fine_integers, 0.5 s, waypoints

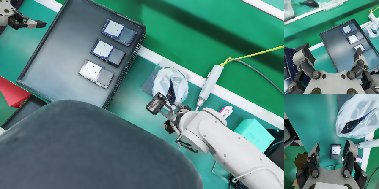R 294 -77 112, 7 31 -95, 98 -19 1, 78. L 356 444 320, 74 -33 -59, -40 -92 1, 121. Camera 192 -13 933, 15 8 -99, 49 -87 0
29371,-7717,11159,-22483,-18634,-3726,7794,35582,44375,32029,25826,-5353,13151,12060

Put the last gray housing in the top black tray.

29265,-19004,4759,-23332,-17783,-3675,7796,35582,44375,32029,25826,-5353,13151,12060
